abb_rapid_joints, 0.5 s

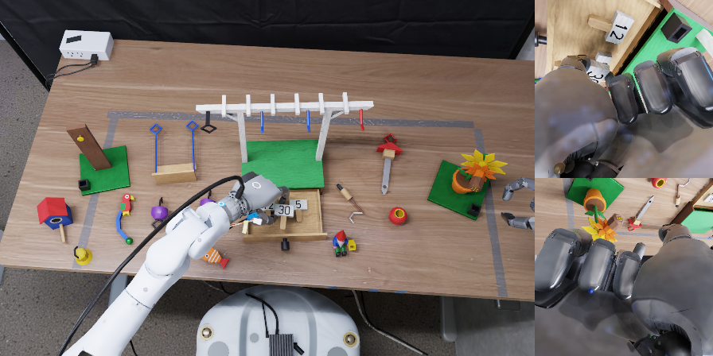R joints -132 -60 69 -111 15 15 27, 398 -425 280, 12 51 -85, -95 30 5, 27, tips -46 -148 234, -43 -182 235, -20 -146 137, 1 -146 132, 19 -154 122. L joints 60 33 24 -122 62 -5 -39, 448 25 82, 4 -22 -98, 94 -32 11, 26, tips -33 153 232, -34 189 234, -8 146 136, 12 148 131, 31 153 121. Camera 26 25 1133, 43 2 -90, 5 -100 0
T_ROB_R: MoveAbsJ [-132.4,-59.7,68.7,-111.3,14.7,15.0,26.7], vmax, fine, tool0;
T_ROB_R: g_MoveTo 27.2;
T_ROB_R: Set_thumb [-45.8,-147.9,234.4];
T_ROB_R: Set_index [-43.3,-182.1,234.9];
T_ROB_R: Set_middle [-20.3,-145.7,137.1];
T_ROB_R: Set_ring [0.6,-146.2,131.6];
T_ROB_R: Set_little [19.5,-153.7,122.0];
T_ROB_L: MoveAbsJ [60.2,33.1,24.0,-122.1,61.6,-5.2,-39.4], vmax, fine, tool0;
T_ROB_L: g_MoveTo 25.5;
T_ROB_L: Set_thumb [-33.2,152.6,231.5];
T_ROB_L: Set_index [-34.0,189.0,233.7];
T_ROB_L: Set_middle [-7.8,146.1,136.1];
T_ROB_L: Set_ring [12.4,147.8,130.5];
T_ROB_L: Set_little [31.0,153.5,120.7];

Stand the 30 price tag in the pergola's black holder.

T_ROB_R: MoveAbsJ [-132.4,-59.7,68.7,-111.3,14.7,15.1,26.7], vmax, fine, tool0;
T_ROB_R: g_MoveTo 26.3;
T_ROB_L: MoveAbsJ [68.2,41.1,22.2,-129.0,74.5,-9.4,-20.5], vmax, fine, tool0;
T_ROB_L: g_MoveTo 0.0;
T_ROB_L: Set_middle [-7.9,146.2,136.1];
T_ROB_L: Set_ring [12.5,147.8,130.6];
